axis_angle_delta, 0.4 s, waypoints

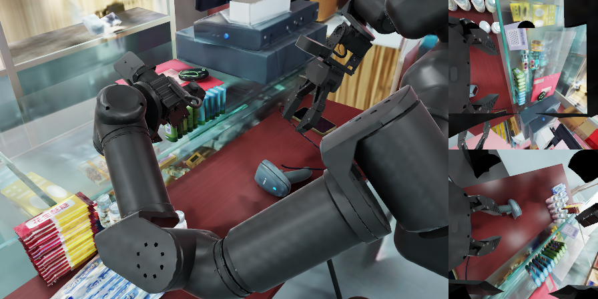R 391 -200 132, 25 44 -86, 87 -50 -1, 66. L 543 69 201, 41 -52 -75, -24 -85 47, 108. Camera -69 622 694, 53 -63 -57, -76 -65 0

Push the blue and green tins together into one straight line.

right position: -6.9 2.1 -3.0; rotation: -0.47 -0.24 0.85 20.3; gripper: 6.6
left position: 0.0 0.0 0.0; gripper: 10.8
